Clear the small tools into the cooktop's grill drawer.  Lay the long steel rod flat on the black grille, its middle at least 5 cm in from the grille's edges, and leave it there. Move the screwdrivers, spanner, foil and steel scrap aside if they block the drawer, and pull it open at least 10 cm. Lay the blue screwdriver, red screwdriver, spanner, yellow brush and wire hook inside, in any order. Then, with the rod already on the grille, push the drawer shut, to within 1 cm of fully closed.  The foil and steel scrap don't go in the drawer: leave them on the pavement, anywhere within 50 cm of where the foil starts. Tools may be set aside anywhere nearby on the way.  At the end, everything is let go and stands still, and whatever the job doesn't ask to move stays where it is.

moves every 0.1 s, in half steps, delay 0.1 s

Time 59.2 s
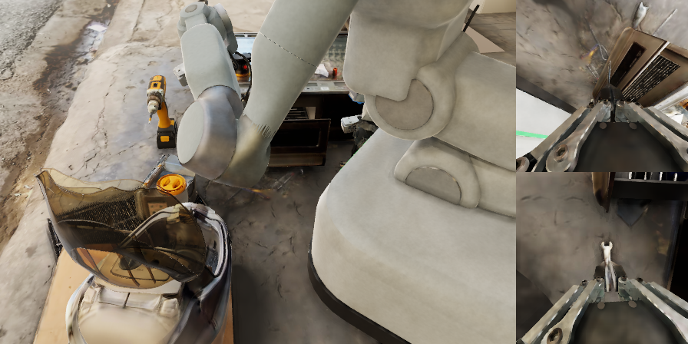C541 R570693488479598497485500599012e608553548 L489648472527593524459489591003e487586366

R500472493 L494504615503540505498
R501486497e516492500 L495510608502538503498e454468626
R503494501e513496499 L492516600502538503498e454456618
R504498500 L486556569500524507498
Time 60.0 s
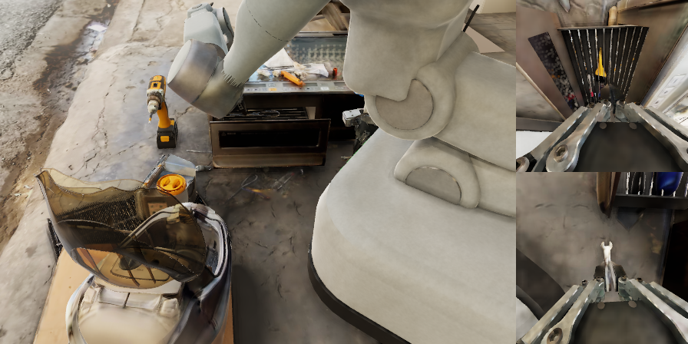C541 R570688488479598497484500599012e611550548 L489665505530594518496483598003e479581403

L497604490
L495578496
L496562493
L498540492
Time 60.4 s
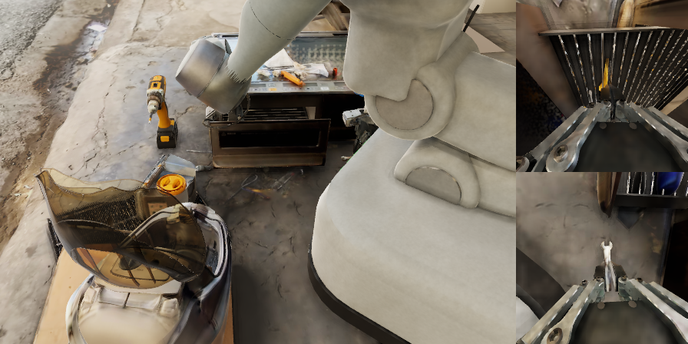C541 R570688487479598497484500599012e611550548 L489683504530594517496484599003e481582407

L499526494
L501514497500502500514
L501508497500502500511
L501504497500500500508
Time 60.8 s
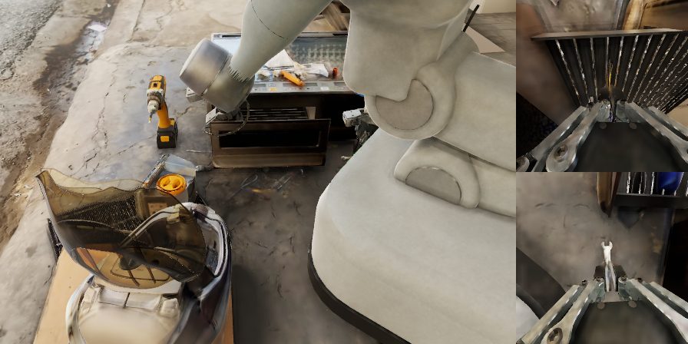C541 R570688487479598497484500599012e611550548 L489687504531594516496484599008e483582409

hold
hold
hold
hold
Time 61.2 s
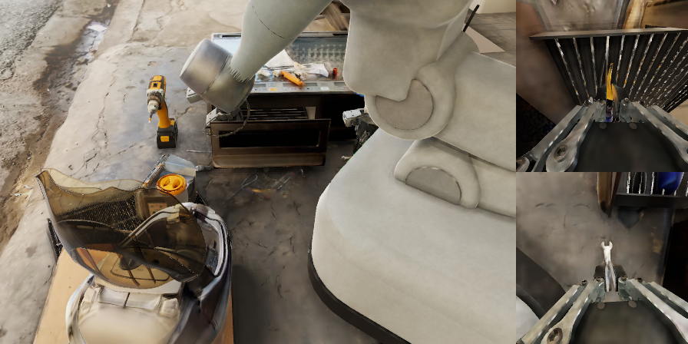C541 R570688487479598497484500599012e612549549 L489687504531594516496484599012e482582409

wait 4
R497482523495504499490 L500470500
R493462544490506499490 L500438500
R467448569491508501490 L500402504
R445444568489508502490 L499380510
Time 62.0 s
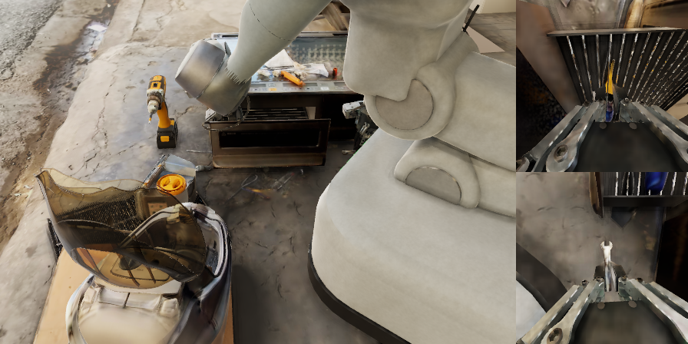C541 R570683493481598491488507599012e615543551 L489678502531594515495486599012e480581405

R406462545492508502490 L497372511
R385486518497506502490 L499372510
R372496497e447540501 L496396486511500507487
R377498501498502504490e445540498 L492418467521496515487
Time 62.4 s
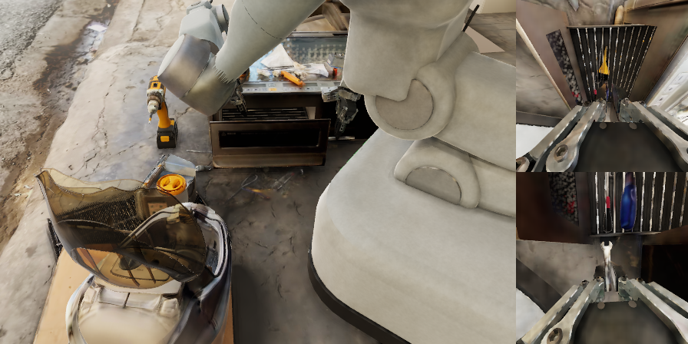C541 R554678498481597487492511599012e612539552 L488657501530594516495484599009e475578398

R379500500497504502490 L495456438526494520494e479490368
R380500502498502501490 L503476431529496522500e492486354
R377498504498502501490 L502492417528496523500
R377498504497502502490 L509494418529496522500
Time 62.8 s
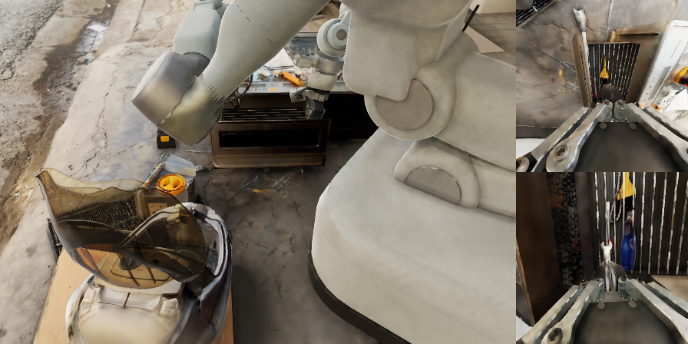C541 R529678496481597484494515599012e597547551 L484649488511592538494463593000e472575370

R377498504 L509500429528494520500
R378498506499504503490 L512504439526494520500
R394510503 L511536461513498511500
R408522506498502501490e417508482 L512566474
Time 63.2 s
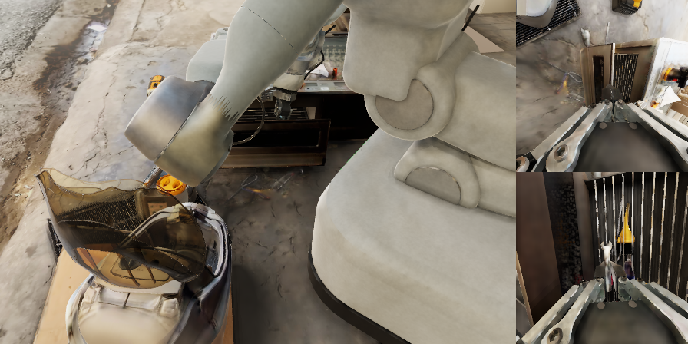C541 R509678495480596482495517598012e584551549 L483650477497585553497447585000e477572349

R448536506e431504486 L502564492e523522500
R472542515 L500550496e522522505
R495536510 L499522503
R497522502 L495508503
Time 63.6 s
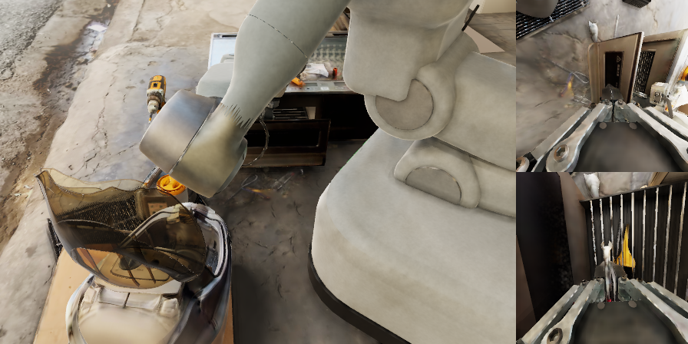C541 R499685496480596481495518598012e573553547 L485661475497585553497447585000e481574348

R496508500501500502514e480492498 L498500504
R496504500501500502511e482488501 L498498504
R495500503500500500509
R497498502
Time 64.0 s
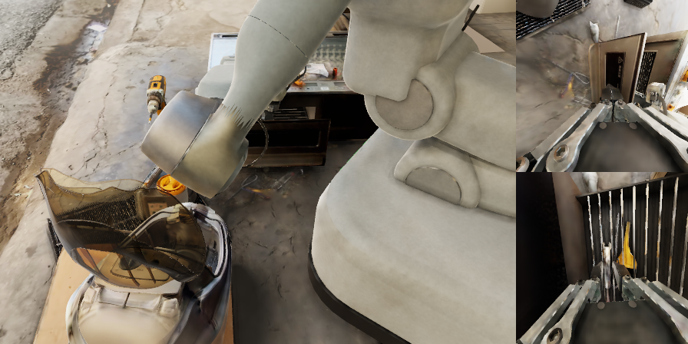C541 R499687496480596482496518598021e571553546 L484661475497585553497447585000e481575348

R497498502
R497500502
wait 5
R503470501
R504442500
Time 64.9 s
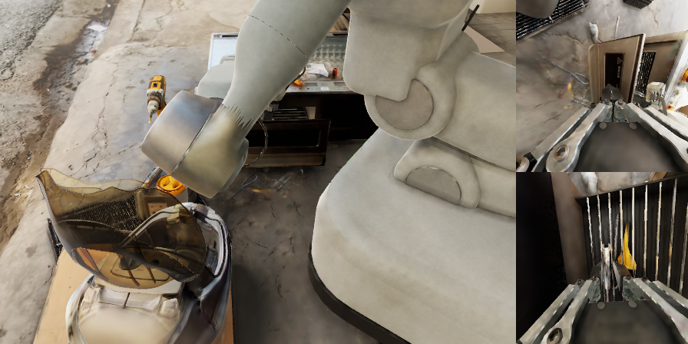C541 R499686496480596482496518598021e571552547 L484661476497585553497447585000e481575348

R504412500
R505394497
R505386497e521426532
R504386495e516422527
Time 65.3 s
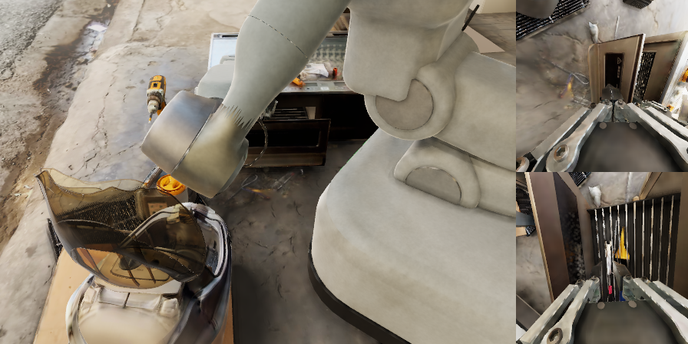C541 R501669496481596482497518598021e576543552 L484661476497585553497447585000e481575348

R516390504
R527394507
R552414518505500509539
R570432528509500515539e606438513
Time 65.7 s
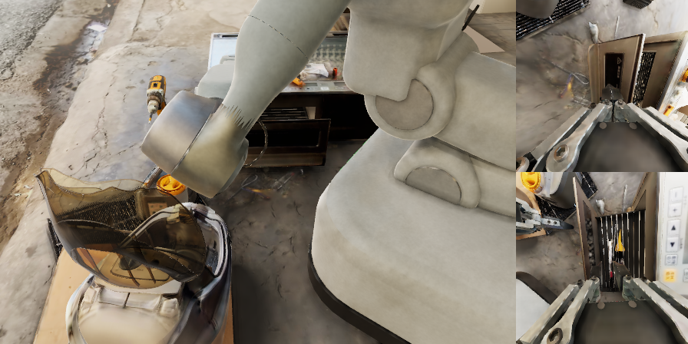C541 R505648498479596483496517598027e585529556 L484661476497585553497447585000e481575348

R595454530508500516528e624444505
R597460530507500515509
R602466530505502513500
R597464530507502515500
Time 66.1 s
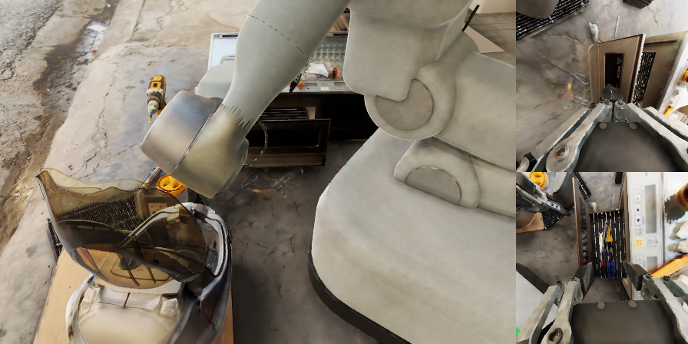C541 R522639507468594489495510599059e611519555 L484661476497585553497447585000e481575348

R597464530507502515500
R596464531507502515500
R585470526505504513500
R573474524503504510500
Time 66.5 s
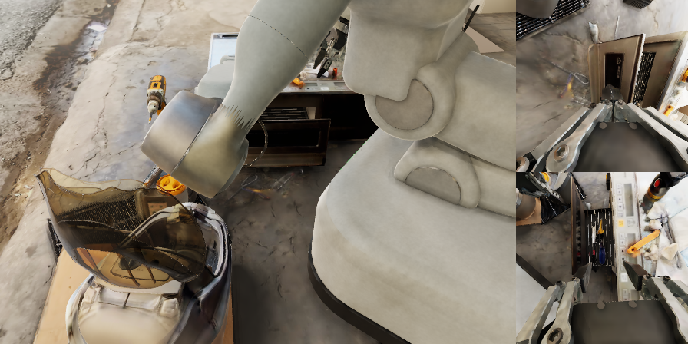C541 R541632514457590495494503600059e644514541 L484661476497585553497447585000e481575348

R551480516502502508500
R535486516503504505500
R517494506e515480482
R505498501e498486501
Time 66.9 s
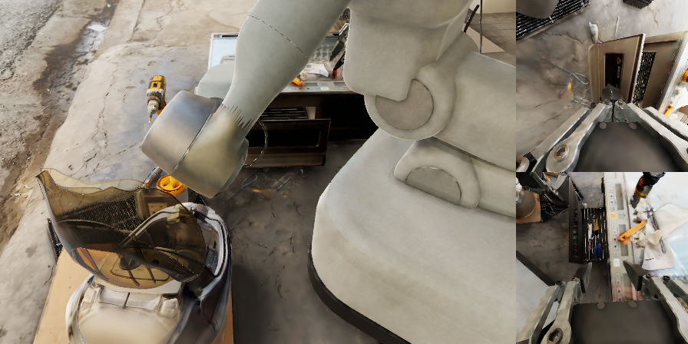C541 R551629518453588498496501600059e661511526 L484661476497585553497447585000e481575348

hold
hold
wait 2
L499500514
L499502529
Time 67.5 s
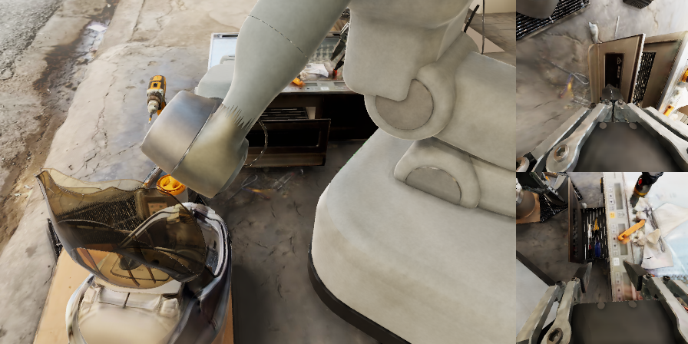C541 R551629518453588498496500600059e661510526 L484661476497585552497447585000e481576350

L498500548
L497502553
L496502563
L494500569
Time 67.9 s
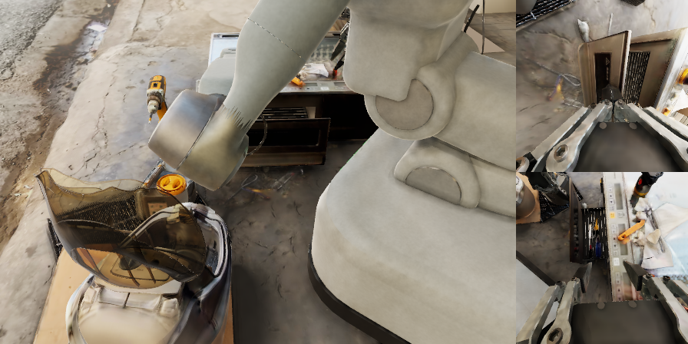C541 R551628518453588498496500600059e661510526 L484662486497585552496448585000e481580359

L496498575
L494498576
L495496578e512524570
L495496578e514522571
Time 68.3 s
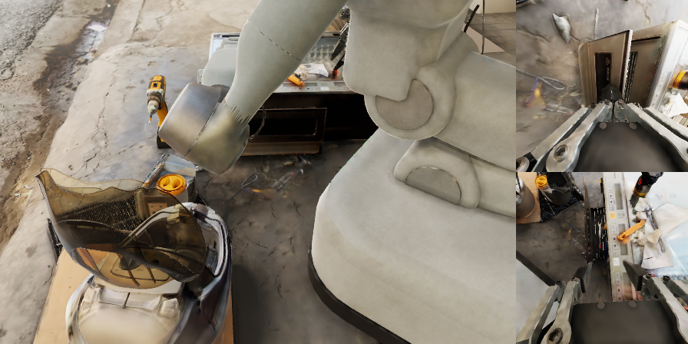C541 R551628518453588498496500600059e661510526 L483662501497585552497448585000e481584372

L496496570
L493496562
L494496548
L495496538
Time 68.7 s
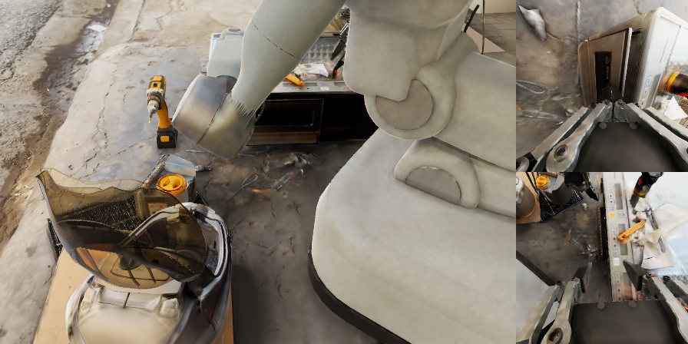C541 R551628518453588498496500600059e661510526 L483661513497585552496448585000e483587382

L497498525
L499498517
L498498508
L499498505
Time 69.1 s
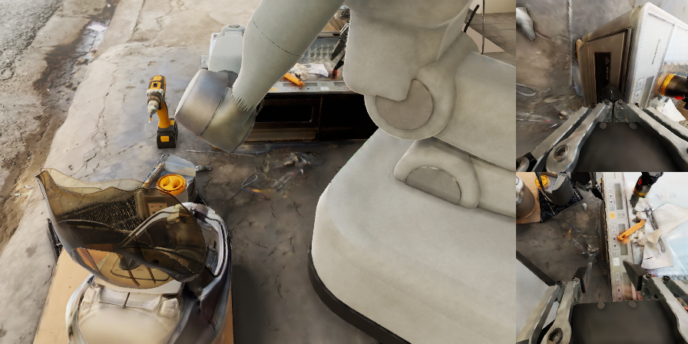C541 R551628518453588498496500600059e661510526 L482661516497585552496448585000e483587386

L498498504
L499498503
hold
L499498503
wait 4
L496486477
L492476451
L489470420
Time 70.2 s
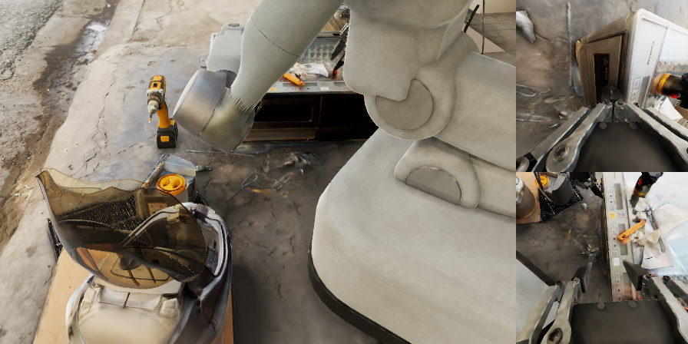C541 R551628518453588498496500600059e661510526 L481658513497585553497447584000e482585381

L493464406
L494464413499500498540
L495468426499500498540
L499480444499500498540e508490446
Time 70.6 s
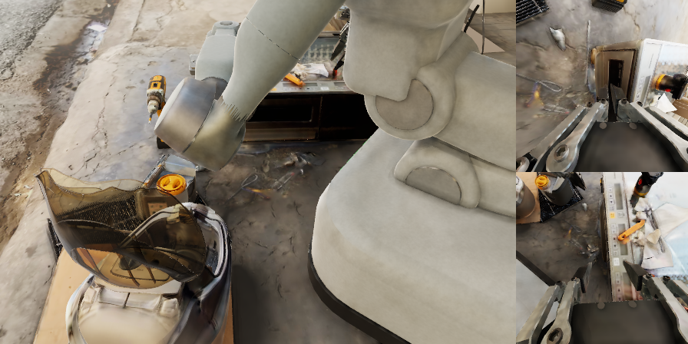C541 R551628518453588498496500600059e661510526 L478652496497585553497447585027e480582367

L499486459499500498532e510496459
L504496476499500498520
L502502487499500498510
L503506493
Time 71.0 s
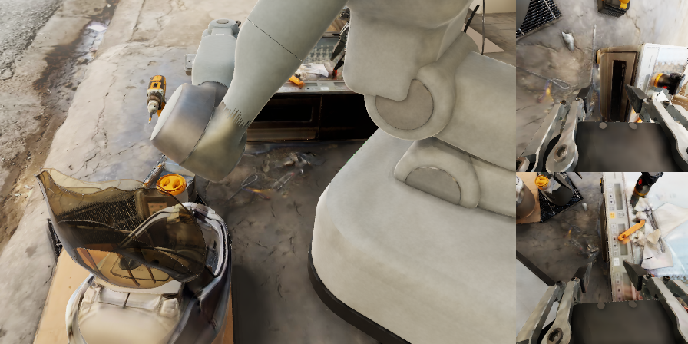C541 R551628518453588498496500600059e661510526 L478649492497584554497446584058e480580361

L500506493
L499506491
L499506491
L500506493
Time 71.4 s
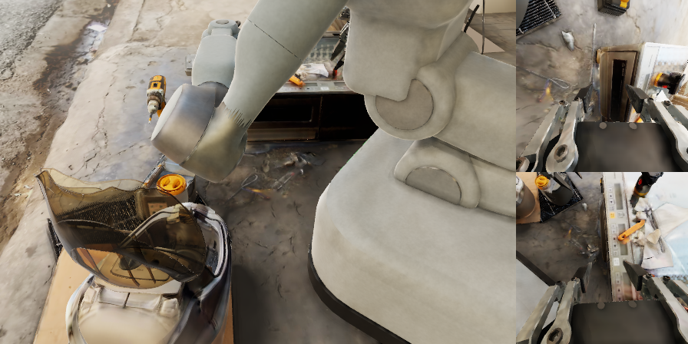C541 R551628518453588498496500600059e661510526 L478649492498584554496446584059e480580361

L501504497
hold
hold
hold
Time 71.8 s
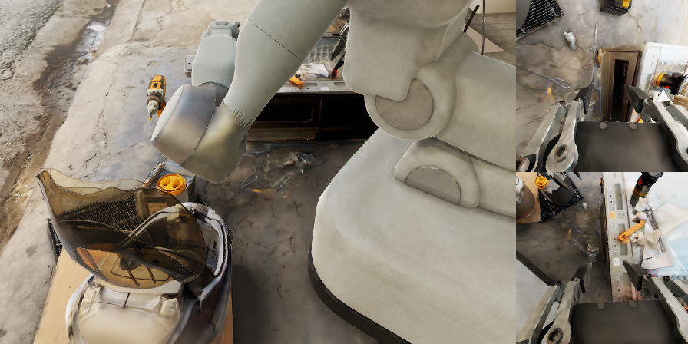C541 R551628518453588498496500600059e661510526 L478650491498585553496447585059e480580361

hold
hold
hold
hold
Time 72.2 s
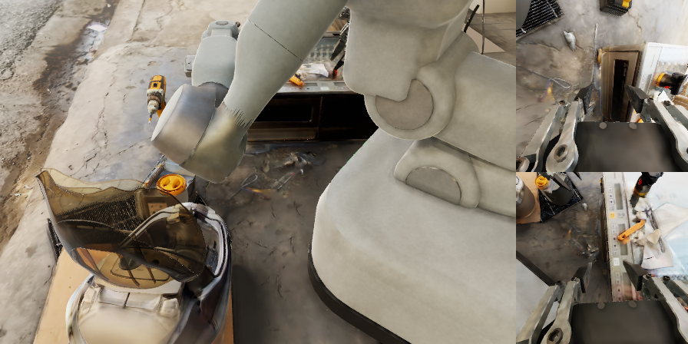C541 R551628518453588498496500600059e661510526 L478650491498585553496447585059e480580361

hold
hold
hold
hold
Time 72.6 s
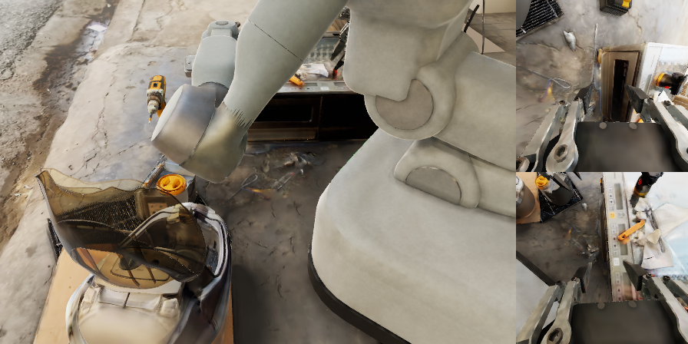C541 R551628518453588498496500600059e661510526 L478650491498585553496447585059e480580361

hold
hold
hold
hold
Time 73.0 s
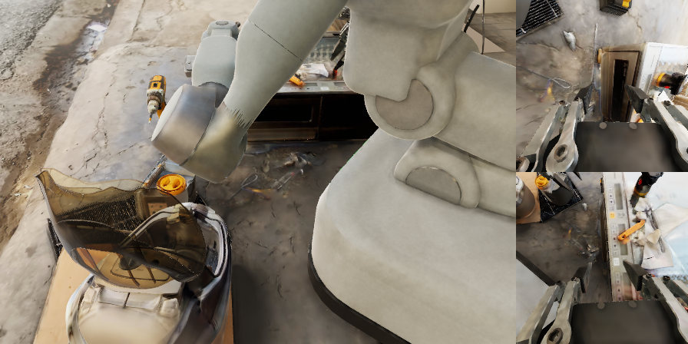C541 R551628518453588498496500600059e661510526 L478650491498585553496447585059e480580361

done
